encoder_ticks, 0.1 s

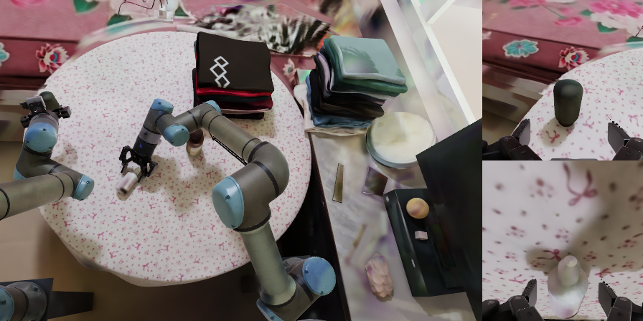R joints 121 -40 70 -97 -50 -122, 426 148 6, -58 39 -71, -56 -83 0, 71. L joints 62 -68 125 -186 -55 145, 647 436 102, 72 26 -64, 34 -94 0, 87. Camera -8 2 1128, 39 -24 -89, -10 -97 21
3423,1589,2841,942,1476,655,71,2749,1276,3476,-69,1422,3694,87

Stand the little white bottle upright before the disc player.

3426,1595,2847,930,1478,659,72,2749,1276,3476,-69,1422,3694,88
